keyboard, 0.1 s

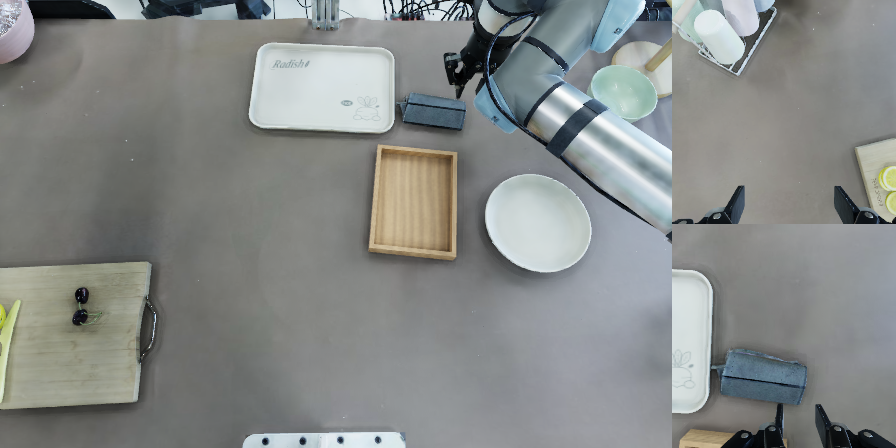R 264 694 535, 0 100 0, 100 0 0, 35. L -851 527 235, 0 100 10, 98 2 -20, 88. Camera 792, 1 94 35, 100 -1 0

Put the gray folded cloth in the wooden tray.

R> e1 x1
